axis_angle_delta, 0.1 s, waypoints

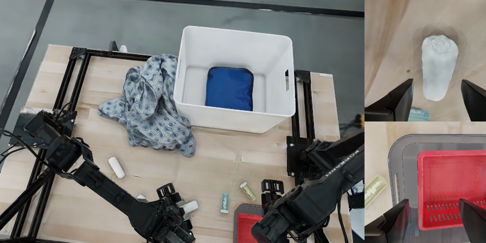R -211 -278 114, -15 0 -99, -99 -1 15, 45. L -207 -47 32, 27 -41 -87, 87 49 3, 44. Camera -230 -25 873, 36 3 -93, 11 -99 2

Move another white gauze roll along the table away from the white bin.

right position: 0.1 0.0 -0.1; rotation: -0.09 -0.23 -0.97 0.7; gripper: 4.6
left position: -0.2 0.2 1.0; rotation: -0.92 -0.29 -0.24 0.5; gripper: 4.5
